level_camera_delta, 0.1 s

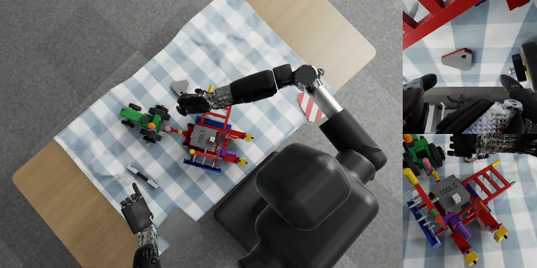R -50 1022 229, -39 81 43, -74 0 -67, 80, tips 14 -3 146, -3 99 140, -2 40 81, -17 39 79, -33 39 78. L -214 960 -84, -23 71 66, -7 -69 72, 41, tips 6 21 147, 21 85 138, 14 40 79, 28 40 75, 44 41 72. Camera 1104, 0 99 10, 100 0 0

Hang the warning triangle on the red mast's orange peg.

R497509511500500500499t500500500i500499500m500500500 L500500500500500500506t500501500
